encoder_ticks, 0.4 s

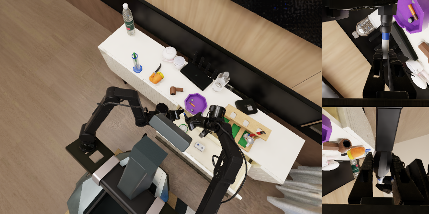R joints 31 120 -110 37 33 136, 391 -14 268, -10 71 -70, -95 13 27, 20. L joints -48 108 -43 -68 29 130, 404 40 301, 85 -33 -41, -16 58 -80, 8. Camera 120 -45 1140, 25 21 -94, 64 -77 0
2396,3419,800,2464,2426,3596,20,1500,3280,1558,1269,2377,3531,8

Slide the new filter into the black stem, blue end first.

2396,3419,800,2464,2426,3596,0,1486,3310,1551,1245,2392,3532,0
